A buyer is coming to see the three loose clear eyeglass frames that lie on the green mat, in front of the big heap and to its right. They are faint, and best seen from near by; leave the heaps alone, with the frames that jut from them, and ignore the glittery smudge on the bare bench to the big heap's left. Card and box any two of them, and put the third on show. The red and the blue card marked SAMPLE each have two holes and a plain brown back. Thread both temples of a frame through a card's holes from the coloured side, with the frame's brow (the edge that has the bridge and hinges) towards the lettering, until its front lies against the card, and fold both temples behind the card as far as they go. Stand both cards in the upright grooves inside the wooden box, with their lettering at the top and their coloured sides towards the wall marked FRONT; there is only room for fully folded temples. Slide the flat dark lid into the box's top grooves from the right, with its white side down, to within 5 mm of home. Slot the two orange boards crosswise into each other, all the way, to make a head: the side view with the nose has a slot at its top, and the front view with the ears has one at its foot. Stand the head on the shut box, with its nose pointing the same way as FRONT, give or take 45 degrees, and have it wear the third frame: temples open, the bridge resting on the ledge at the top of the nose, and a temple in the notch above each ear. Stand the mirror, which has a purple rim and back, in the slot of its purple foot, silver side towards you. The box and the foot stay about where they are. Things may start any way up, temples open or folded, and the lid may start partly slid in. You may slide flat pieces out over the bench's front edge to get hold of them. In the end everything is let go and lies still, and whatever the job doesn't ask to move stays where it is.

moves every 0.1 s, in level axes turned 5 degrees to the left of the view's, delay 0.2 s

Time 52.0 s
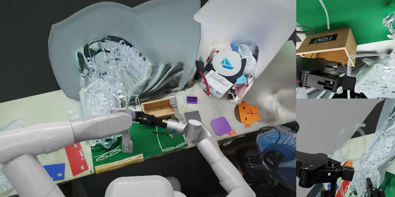C554 R506600328406504535527573563054e604597235 L508596331526587542404518521004e423508276

R501501501498496496500
R501500501497491492500
R502496502497489491500
R502495503497490491500
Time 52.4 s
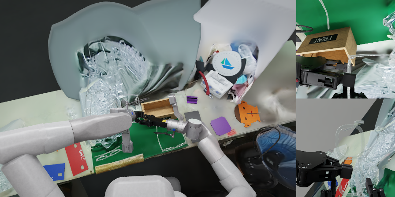C554 R506601328404512527527574562054e605595239 L508596331526587542404518521004e423508276

R501497503499494494460
R500496503501498498460
R499498500501500500460
R499498500500500501460
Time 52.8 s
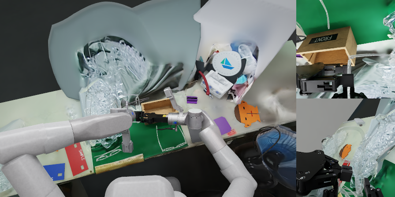C554 R507600328404519520527573562046e606592245 L508596331526587543404519521004e423508276

R499498500500500501460
R499498500
R499498500
R499498500
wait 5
L500501499499500500516
L500501499499500500516
L500500500500500500512
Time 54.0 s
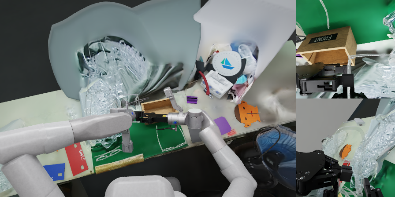C554 R506600329404518520527574562046e606592245 L508596331526587542404519521006e423508276

R503505501
R502505500
R502504500
R501503500
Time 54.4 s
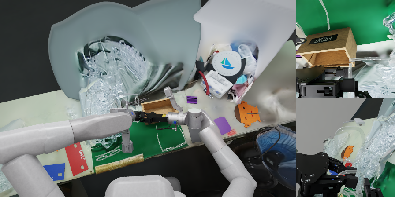C554 R506599328404517520526573563046e606592246 L508596331526587542404519521018e423508276

R501502500 L499495498
L497489495
L496485494
L497488497
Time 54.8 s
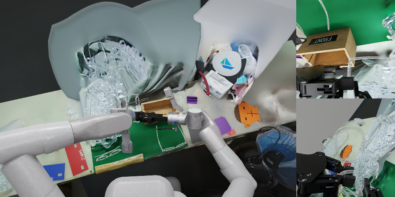C554 R506600329404518520527573563046e606592246 L507595330526587542404518520018e422508275

L498488496
L497486495
L497484494
L497488496
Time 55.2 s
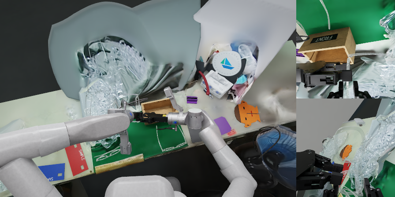C554 R506600329404518520527573563046e606592246 L506590328526587542404518520018e420506273

L499493498
L500497500
hold
hold
